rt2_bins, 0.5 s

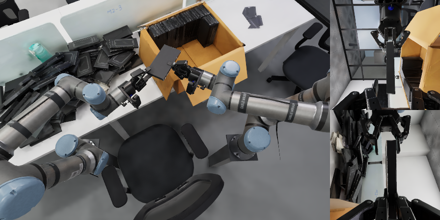R 358 -52 355, 47 88 2, 3 -4 100, 13. L 316 52 359, 67 -74 0, 0 0 -100, 53. Camera -199 -22 1109, 38 0 -92, -3 -100 -2

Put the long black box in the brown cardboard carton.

0 128 128 128 128 128 128 217 118 182 171 134 135 166 103
